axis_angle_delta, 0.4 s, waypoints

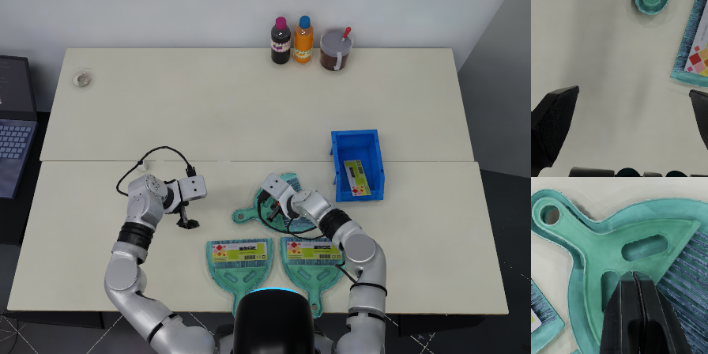R 380 9 32, 25 48 -84, 81 -58 -9, 0. L 347 202 105, 12 -39 -91, -96 -29 1, 82. Camera -30 0 1117, 41 3 -91, 2 -100 -2

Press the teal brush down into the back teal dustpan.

right position: 0.2 0.0 -1.0; rotation: -0.31 -0.80 0.51 0.4
left position: 0.0 0.0 0.0; rotation: 0.87 -0.47 0.13 0.2; gripper: 8.3
